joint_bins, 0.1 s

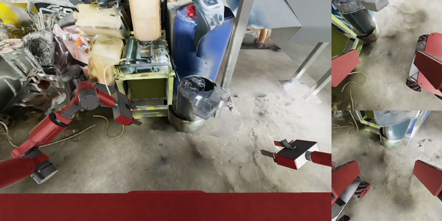R joints 85 -45 -73 -103 68 70 -32, 419 -514 638, 59 32 -74, 48 -88 0, 92. L joints -122 -79 137 -106 -40 84 15, 571 153 707, 22 -50 -83, -95 -31 -6, 92. Torso joints 403. Base. Head 0 49. Camera 95 -2 1294, 66 0 -75, 0 -100 -1

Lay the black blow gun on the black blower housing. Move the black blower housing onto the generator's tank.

119 134 135 127 139 130 119 252 114 119 130 144 114 134 141 254 128 128 128 128 128 128
